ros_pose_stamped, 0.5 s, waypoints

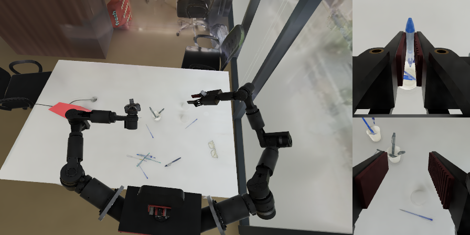R 609 -88 362, 31 68 -67, 90 -43 -1, 47. L 610 328 217, 59 27 -76, 34 -94 -6, 9. Camera -91 -42 1367, 48 3 -88, 10 -99 2
right_pose: {position: {x: 0.6094, y: -0.0883, z: 0.3621}, orientation: {x: -0.772, y: -0.488, z: -0.341, w: 0.223}}
right_gripper: {position: 0.0470}
left_pose: {position: {x: 0.6095, y: 0.3276, z: 0.2170}, orientation: {x: -0.927, y: -0.152, z: -0.332, w: 0.089}}
left_gripper: {position: 0.0087}

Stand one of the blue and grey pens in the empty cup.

right_pose: {position: {x: 0.6113, y: -0.0895, z: 0.3637}, orientation: {x: -0.771, y: -0.487, z: -0.340, w: 0.228}}
right_gripper: {position: 0.0491}
left_pose: {position: {x: 0.6098, y: 0.3270, z: 0.1896}, orientation: {x: -0.922, y: -0.156, z: -0.343, w: 0.092}}
left_gripper: {position: 0.0047}
